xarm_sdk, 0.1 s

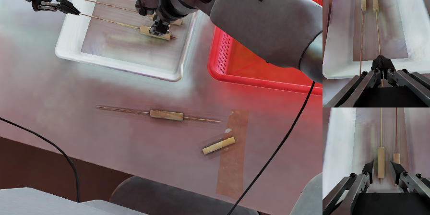R 493 132 70, 2 52 -85, 100 -3 0, 35. L 501 368 69, -1 -56 -83, -100 3 0, 2. Camera 184 -164 845, 13 27 -95, 24 -94 -24
right.set_servo_cartesian([493.5, 132.3, 69.6, 179.9, -31.6, 88.4])
right.set_gripper_position(293)
left.set_servo_cartesian([501.3, 367.5, 68.5, -179.8, -34.2, -91.6])
left.set_gripper_position(14)

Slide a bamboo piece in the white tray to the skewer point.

right.set_servo_cartesian([494.4, 136.0, 46.2, 179.6, -31.5, 88.6])
right.set_gripper_position(304)
left.set_servo_cartesian([501.1, 367.6, 68.3, -179.8, -34.2, -91.6])
left.set_gripper_position(0)
